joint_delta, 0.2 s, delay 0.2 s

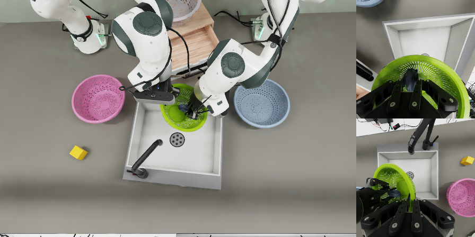R joints 57 22 -16 -89 1 116 49, 512 -55 296, 13 1 -99, -11 -99 -2, 11. L joints -34 24 -6 -99 -18 133 -108, 516 39 221, -3 -32 -95, 98 -17 3, 32. Camera 843 23 1026, -34 -3 -94, 1 100 -4

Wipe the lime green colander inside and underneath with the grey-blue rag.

R499498499498499501502489 L549519443511373467603468
